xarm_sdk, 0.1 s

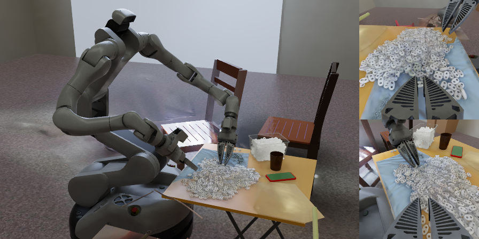R 406 -146 66, 41 58 -71, 82 -58 0, 20. L 499 44 20, 6 -74 -67, -100 -8 0, 15. Base. Camera 882 -1600 854, -33 88 -34, 94 35 0
right.set_servo_cartesian([406.0, -146.1, 65.9, 179.8, -45.1, 54.7])
right.set_gripper_position(140)
left.set_servo_cartesian([498.8, 43.5, 19.8, 179.8, -47.9, -85.3])
left.set_gripper_position(109)
base.move(0.0, 0.0, 0.0)

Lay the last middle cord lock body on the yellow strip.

right.set_servo_cartesian([406.1, -146.1, 66.1, 179.8, -45.2, 54.8])
right.set_gripper_position(144)
left.set_servo_cartesian([498.2, 44.3, 24.9, 180.0, -47.5, -85.6])
left.set_gripper_position(73)
